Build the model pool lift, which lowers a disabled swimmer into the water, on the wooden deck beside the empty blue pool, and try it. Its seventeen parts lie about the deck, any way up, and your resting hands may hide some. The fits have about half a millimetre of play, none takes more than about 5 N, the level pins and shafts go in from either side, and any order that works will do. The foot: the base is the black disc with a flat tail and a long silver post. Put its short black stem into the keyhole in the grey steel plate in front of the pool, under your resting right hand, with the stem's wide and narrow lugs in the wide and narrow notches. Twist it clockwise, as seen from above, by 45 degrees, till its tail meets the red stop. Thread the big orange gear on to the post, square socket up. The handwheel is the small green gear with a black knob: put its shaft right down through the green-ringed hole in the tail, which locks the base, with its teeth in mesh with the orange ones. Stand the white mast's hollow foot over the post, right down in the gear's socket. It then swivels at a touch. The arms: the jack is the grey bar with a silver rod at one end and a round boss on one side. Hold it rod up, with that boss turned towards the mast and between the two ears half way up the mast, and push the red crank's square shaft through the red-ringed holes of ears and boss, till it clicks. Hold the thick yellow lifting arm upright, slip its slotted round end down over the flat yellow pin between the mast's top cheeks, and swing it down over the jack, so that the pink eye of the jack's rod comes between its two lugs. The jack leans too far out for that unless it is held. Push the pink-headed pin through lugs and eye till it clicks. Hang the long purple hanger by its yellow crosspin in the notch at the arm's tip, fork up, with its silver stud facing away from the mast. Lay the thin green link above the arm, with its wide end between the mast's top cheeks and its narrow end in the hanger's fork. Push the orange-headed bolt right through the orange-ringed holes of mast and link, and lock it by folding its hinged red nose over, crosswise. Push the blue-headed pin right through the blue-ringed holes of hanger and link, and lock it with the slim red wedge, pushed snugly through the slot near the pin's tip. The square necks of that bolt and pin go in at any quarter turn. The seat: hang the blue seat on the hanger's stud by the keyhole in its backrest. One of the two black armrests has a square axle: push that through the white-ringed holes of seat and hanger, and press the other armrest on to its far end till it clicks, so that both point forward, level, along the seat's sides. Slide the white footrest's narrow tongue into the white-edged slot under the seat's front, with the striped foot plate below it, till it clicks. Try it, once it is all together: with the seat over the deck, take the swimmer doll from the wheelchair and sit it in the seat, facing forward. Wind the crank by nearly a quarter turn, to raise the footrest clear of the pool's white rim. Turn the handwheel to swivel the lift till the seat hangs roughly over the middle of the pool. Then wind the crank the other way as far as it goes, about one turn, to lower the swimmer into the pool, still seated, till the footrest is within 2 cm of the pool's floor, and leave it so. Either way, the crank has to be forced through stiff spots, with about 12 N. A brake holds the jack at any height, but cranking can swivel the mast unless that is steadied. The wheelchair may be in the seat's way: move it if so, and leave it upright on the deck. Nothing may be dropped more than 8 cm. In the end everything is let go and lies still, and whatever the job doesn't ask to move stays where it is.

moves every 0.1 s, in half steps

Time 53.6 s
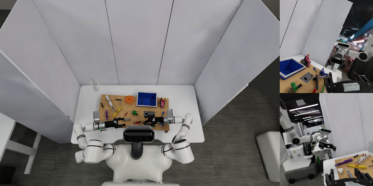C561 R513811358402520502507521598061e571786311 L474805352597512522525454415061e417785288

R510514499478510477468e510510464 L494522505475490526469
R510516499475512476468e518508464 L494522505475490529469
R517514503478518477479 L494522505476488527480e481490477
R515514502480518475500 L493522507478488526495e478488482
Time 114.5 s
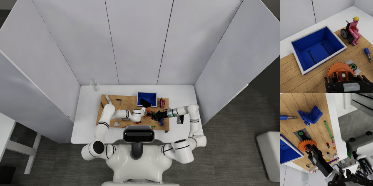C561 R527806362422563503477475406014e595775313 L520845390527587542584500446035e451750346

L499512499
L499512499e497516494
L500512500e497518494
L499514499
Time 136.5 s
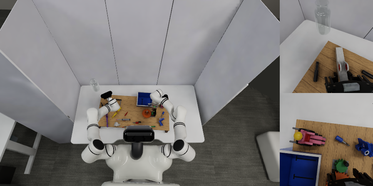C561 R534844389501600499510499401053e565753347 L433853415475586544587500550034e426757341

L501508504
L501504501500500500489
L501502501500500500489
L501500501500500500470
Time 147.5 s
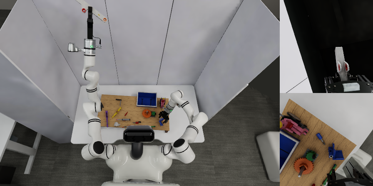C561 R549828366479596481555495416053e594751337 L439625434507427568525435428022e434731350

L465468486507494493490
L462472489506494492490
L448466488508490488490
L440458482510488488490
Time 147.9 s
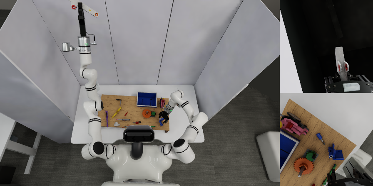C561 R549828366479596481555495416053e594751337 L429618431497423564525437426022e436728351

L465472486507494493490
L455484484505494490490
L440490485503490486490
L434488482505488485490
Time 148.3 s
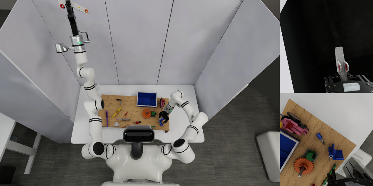C561 R549828366479596481555495416053e594751337 L417615428486422561525438426022e438725351

L464492487503494489490
L462506489500494489490
L448518488499490487490
L435522484499488484490
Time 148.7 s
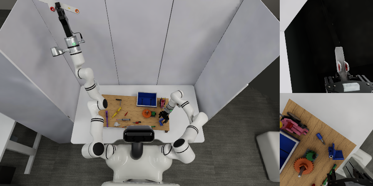C561 R549828366479596481555495416053e594751337 L406616424475423559524436427022e443724351

L464514490499494490490e533496500
L466518490499496490490
L455528487501498483490
L441534484498490483490
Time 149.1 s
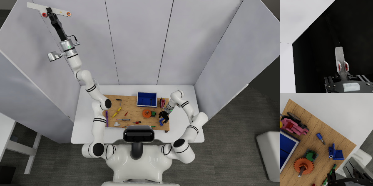C561 R549828366479596481555495416053e594751337 L395621421464426557522434429022e448724351

L468520492497494491490
L468520492497494491490
L450530487498492486490e530484494
L444532484499492484490e530478494
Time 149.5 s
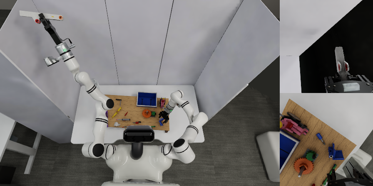C561 R549828366479596481555495416053e594751337 L385627418454431556522430432022e453722350

L469518490502500487490
L475516493500498492490
L473516492499496493490
L471516492499494493490
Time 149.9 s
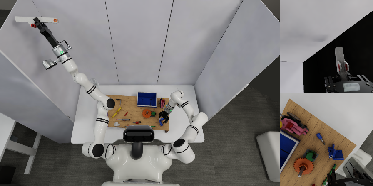C561 R549828366479596481555495416053e594751337 L378630417448434555519429432022e455720350

L478510494499496493490
L482508495500498494490e512482495
L489506497500498497490
L492504497503502494490
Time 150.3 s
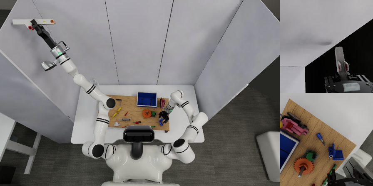C561 R549828366479596481555495416053e594751337 L375632416445436554518428433022e456718349

L492504497
L490504495500498497490
L490504495
L490504498499498496490
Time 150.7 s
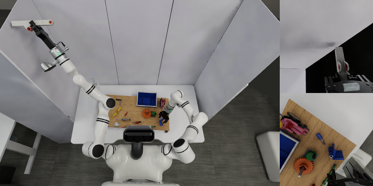C561 R549828366479596481555495416053e594751337 L372634415443437553517428433022e456717349

L493502498e506488497
hold
L504500502
L504500502
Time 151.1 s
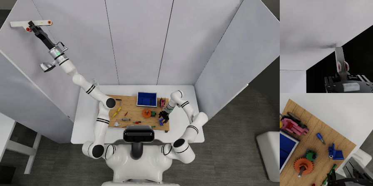C561 R549828366479596481555495416053e594751337 L372634414442438553517427434022e457716349

L504500502
L503500503
L475514496500498494490
L449528490498492489490
L433536483496488484490
L445526482499490487490
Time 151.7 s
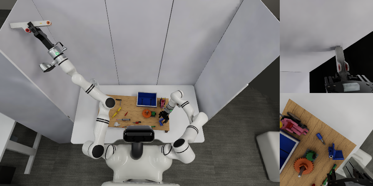C561 R549828366479596481555495416053e594751337 L369636416440441554515425435022e457714348

L421536467501486483490
L395552458499482476490
L373564446500476470490
L500500500500500500490
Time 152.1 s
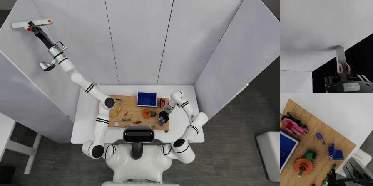C561 R549828366479596481555495416053e594751337 L371636419441442557514424437023e457712348

L500500500500500500477
L477512499499496493478
L501498504499500499478
L508494503499500501478
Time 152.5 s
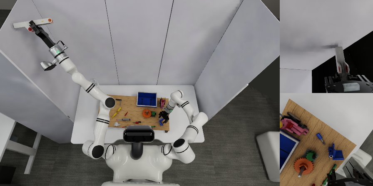C561 R549828366479596481555495416053e594751337 L370637419440443556513423437022e458712348

hold
hold
hold
hold
L519520509507504499490
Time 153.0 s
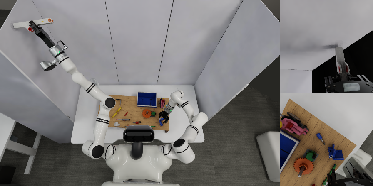C561 R549828366479596481555495416053e594751337 L370637418440443556513424436022e458713348

L538542520513506499490
L530542524506504500490
L522544521506504497490
L529548519509506495490
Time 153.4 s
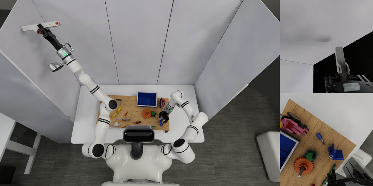C561 R549828366479596481555495416053e594751337 L377644422441440554509429430022e458726349

L536568532506510495490
L523542519503506497490
L516544515502504496490
L522550515504506493490
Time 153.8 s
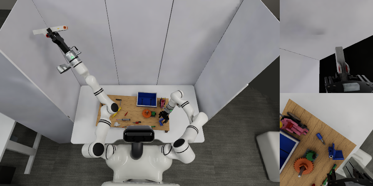C561 R549828366479596481555495416053e594751337 L382654426442440555503431427022e458736349

L529568528503510492490
L516546518502506493490
L516548515499504493490
L524556514502506490490
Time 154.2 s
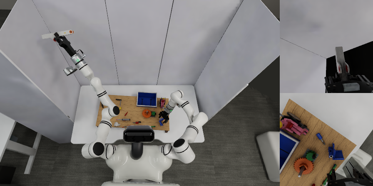C561 R549828366479596481555495416053e594751337 L387664430441442557495433426022e459743347

L532570520502510490490
L517548512502506493490
L517546506500506492490
L527554505502508490490
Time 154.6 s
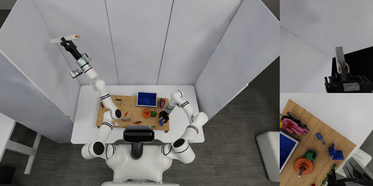C561 R549828366479596481555495416053e594751337 L391675432441445559487434426022e461749344

L536568513500510489490e512542478
L522546506499504493490
L520544501499506490490
L533550497500508489490
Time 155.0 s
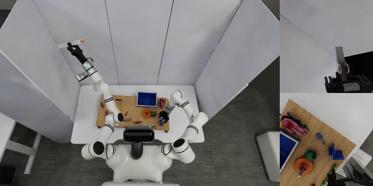C561 R549828366479596481555495416053e594751337 L397685433440450562479435427022e464755340

L548562505500510489490
L531540504500506492490
L526540498499506493490
L537548496499508490490e450560478
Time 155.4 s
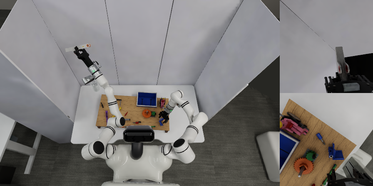C561 R549828366479596481555495416053e594751337 L406693433441452565472437428022e466761336

L544568503498512486490
L515556502496508487490
L519544496496506493490
L538548497497510491490
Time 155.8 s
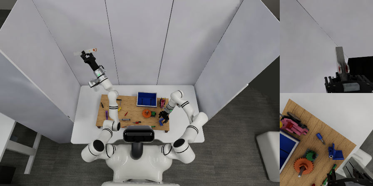C561 R549828366479596481555495416053e594751337 L413703434443458570462438432022e458769332

L540564499495510488490
L520542498495506491490
L524540499495508491490
L535548497496510490490e474518486
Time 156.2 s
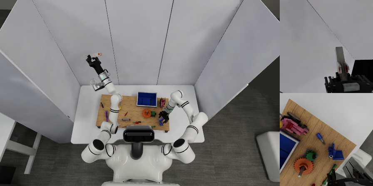C561 R549828366479596481555495416053e594751337 L421712433445464576453438437022e454773329

L543560499493512490490
L519540496495506494490
L526542498493508493490
L538550497493512490490e479512489
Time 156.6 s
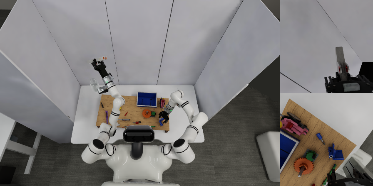C561 R549828366479596481555495416053e594751337 L428722433449470581445438443022e451776327

L543560499492514488490
L520538498493506493490
L526540498493508493490
L540548496493512490490e482510489
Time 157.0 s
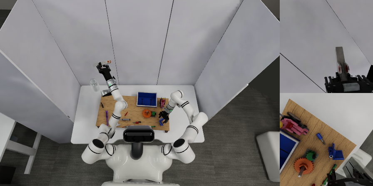C561 R549828366479596481555495416053e594751337 L435731433454478586438439451022e449778324

L543562496491514487490e481510488
L521538497493508493490
L524538497493508493490
L538548494490512490490
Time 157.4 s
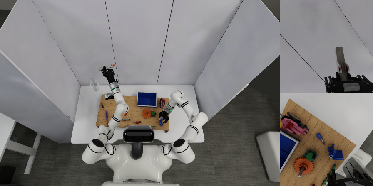C561 R549828366479596481555495416053e594751337 L442740432459485590431441459022e447780322

L548562493489516488490e486508488
L527538494495510491490e477502499
L523536495493508493490
L537544493490512490490
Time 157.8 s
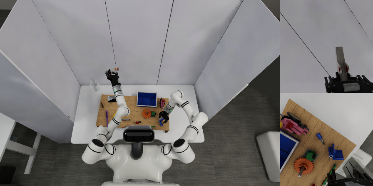C561 R549828366479596481555495416053e594751337 L449750431466493594424444469022e444781321

L551558491488516487490
L533536494492510491490e481498504
L533534491495510491490e476496509
L540538490493512490490
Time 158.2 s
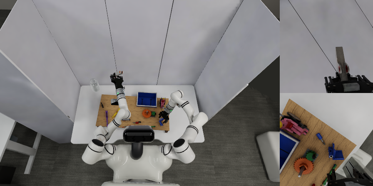C561 R549828366479596481555495416053e594751337 L458758430475501597417448479022e442782320

L551552488489516488490
L534532490492510491490
L536532489492510491490e481494509
L547540486490514490490e474492510
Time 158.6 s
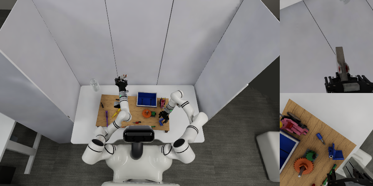C561 R549828366479596481555495416053e594751337 L467767428484509598412453490022e441782319

L554544485490516490490
L533526488493510493490
L537528484492512491490e484494507
L549536479490514490490e478492509
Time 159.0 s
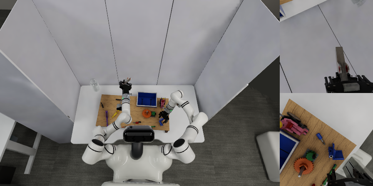C561 R549828366479596481555495416053e594751337 L475774424494516598409458501022e438782319

L556542478489516491490
L536524486493510493490
L536524483493510493490
L549534476490514490490e483492511
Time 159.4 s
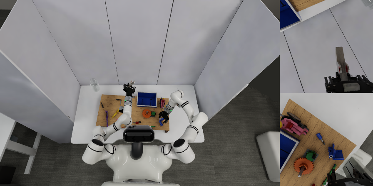C561 R549828366479596481555495416053e594751337 L484781421503523597408464512022e437782319

L560542471488518487490e478488515
L532522484493510496490
L536522480493510493490
L549530471490514490490e488492508
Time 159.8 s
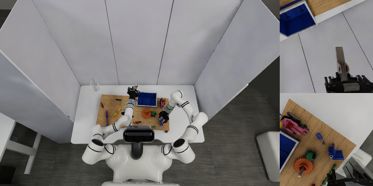C561 R549828366479596481555495416053e594751337 L493787416514528595407471522022e434780321

L558540462486518488490e485490511
L530520480493510496490
L533522477492510494490
L545530466489514491490e493494507
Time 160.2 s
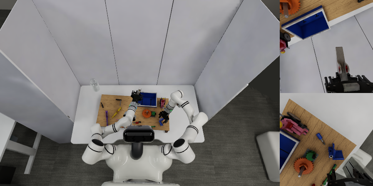C561 R549828366479596481555495416053e594751337 L501793411524534591408478532022e433779322

L555538457486516488490e491494508
L533520474493510496490
L532520470492510494490
L541528459489514491490
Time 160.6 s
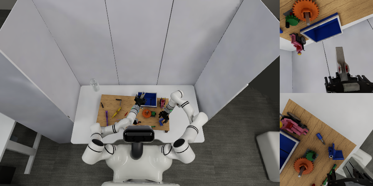C561 R549828366479596481555495416053e594751337 L509799404533539586410485542022e431779323

L549536449485516490490e489498500
L528522468490510493490e490492510
L527518470492510494490
L530524464490510493490
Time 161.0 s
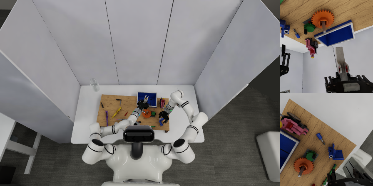C561 R549828366479596481555495416053e594751337 L516805396542544580413493549022e430778323

L534526460490512493490
L521516475495506494490
L510518485496504496490
L506524492e494494505
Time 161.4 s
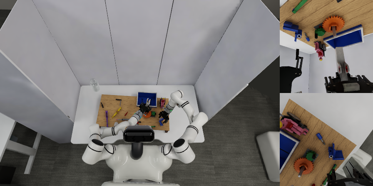C561 R549828366479596481555495416053e594751337 L520809392547545576416498554022e429779321

L504524493e494492508
L504516496500502500490
L504508496
L501510499
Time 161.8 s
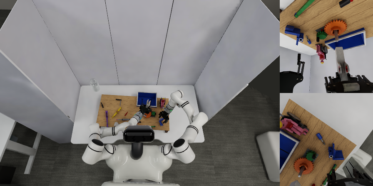C561 R549828366479596481555495416053e594751337 L520812391548546575416498554022e428778322

L500512500
L500512497
L503512497e498496507
L503512497e500494508
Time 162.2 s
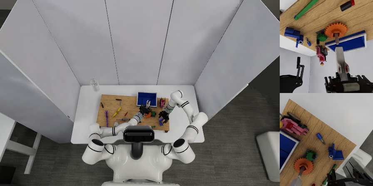C561 R549828366479596481555495416053e594751337 L520815391548546575416499554022e428778322

L503504500
hold
hold
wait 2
L501506499
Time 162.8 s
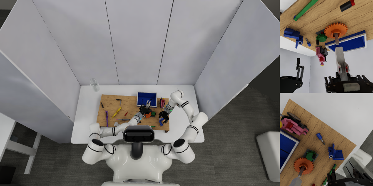C561 R549828366479596481555495416053e594751337 L520816391548546575416499554022e428778322

L501510499
L500514497
L500510497500500497490
L499510499
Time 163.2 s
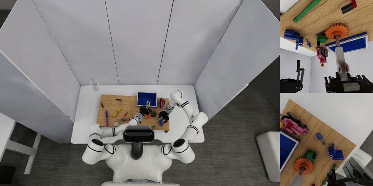C561 R549828366479596481555495416053e594751337 L521818391548545575416499554022e428779321

L499512499e498496504
L499512499e500494508
L499506501
L499508501
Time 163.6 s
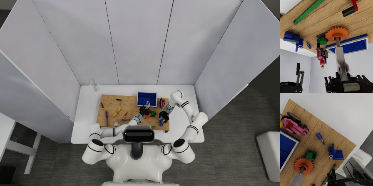C561 R549828366479596481555495416053e594751337 L520820391548545575416499554022e428778322

L500510500
L500514500
L500510500
L500510497
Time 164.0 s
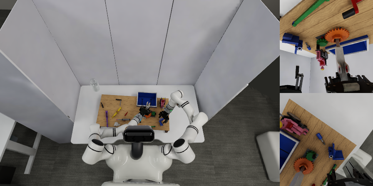C561 R549828366479596481555495416053e594751337 L520822391548545575416499554022e428779322

L500512497
L500514497e501496507
L500510500e501492513
L500508500
